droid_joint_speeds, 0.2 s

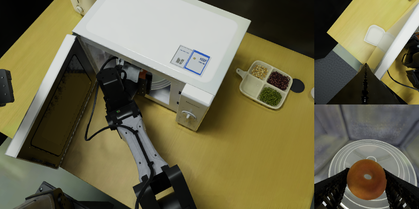R joints 54 148 120 -1 41 18, 482 239 85, 91 14 -38, 16 -99 3, 74. L joints 42 76 96 -89 1 1, 189 401 283, 27 23 -93, 65 -76 0, 0. Camera 148 2 765, 34 17 -93, 46 -89 0

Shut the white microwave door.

[-0.07, 0.15, 0.34, -0.33, -0.10, 0.05, 0.23, -0.01, 0.00, -0.01, 0.00, -0.01, 0.00, 1.00]
